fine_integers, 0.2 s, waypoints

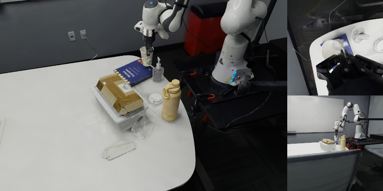R 336 -343 187, -3 -18 -98, 6 98 -18, 9. Camera 704 735 935, -21 -68 -70, -95 30 0
33628,-34306,18716,-1023,-31019,2798,889

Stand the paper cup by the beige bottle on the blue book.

35219,-35101,18306,-803,-31167,2913,859
